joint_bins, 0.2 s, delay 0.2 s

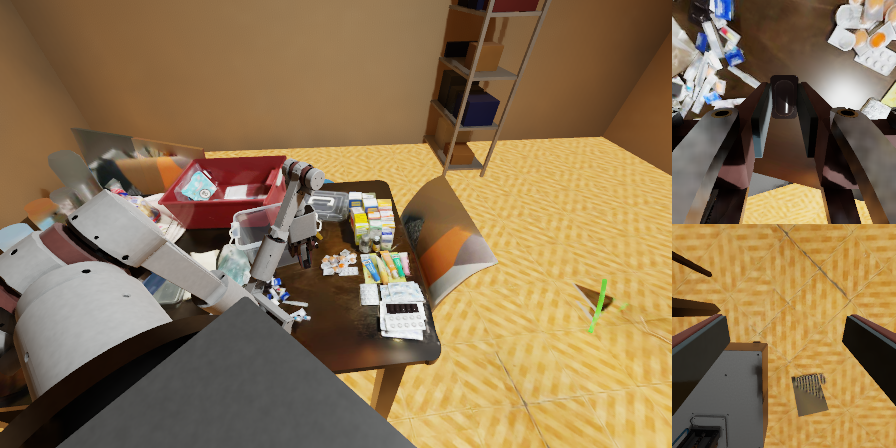R joints 112 -72 -80 -117 23 125 1, 447 -400 165, 27 3 -96, 1 -100 -3, 78. L joints -106 -88 88 -121 -3 138 -66, 456 472 164, 0 -1 -100, 92 -40 0, 19. Torso joints 631. Base. Head 40 41. Camera 100 34 806, 56 49 -67, 64 -77 -2

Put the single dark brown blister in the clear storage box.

128 128 128 128 128 128 128 255 119 150 111 144 110 127 151 46 128 128 128 128 128 128
